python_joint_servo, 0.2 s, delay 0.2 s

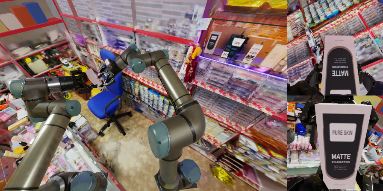R joints 105 -74 60 -77 -32 67, 484 197 529, -21 82 -52, 82 44 36, 61. L joints 84 -110 107 -146 -133 46, 457 212 571, 56 -73 -38, 82 44 36, 87. Camera -75 -50 980, 67 -4 -74, -10 -99 -3
right.servo_j([1.834, -1.295, 1.053, -1.343, -0.562, 1.162])
right.gripper.move(0.061)
left.servo_j([1.472, -1.926, 1.867, -2.544, -2.321, 0.807])
left.gripper.move(0.087)

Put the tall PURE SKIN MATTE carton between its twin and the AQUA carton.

right.servo_j([1.834, -1.295, 1.053, -1.343, -0.563, 1.162])
left.servo_j([1.539, -1.963, 1.818, -2.424, -2.376, 0.856])
